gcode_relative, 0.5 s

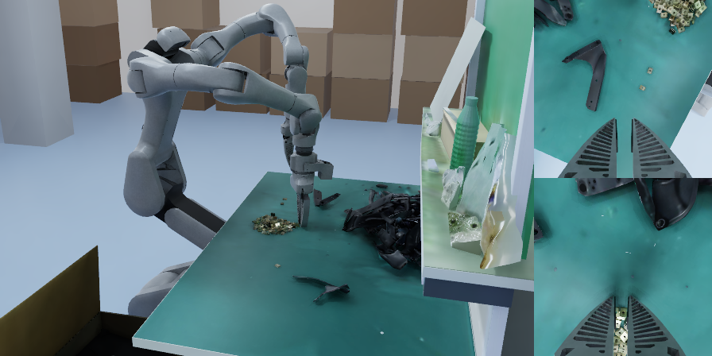R 477 -40 17, 0 0 -100, 54 -84 0, 20. L 364 233 116, 1 0 -100, -87 -50 0, 24. Camera 964 -1733 812, -32 88 -34, 94 34 0

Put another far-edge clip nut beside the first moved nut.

T1 G91 G1 X-6.2 Y-4.7 Z-1.1 A0.0 B0.0 C0.0 S19.3
T2 G91 G1 X0.0 Y0.0 Z0.0 A0.0 B0.0 C0.0 S25.3
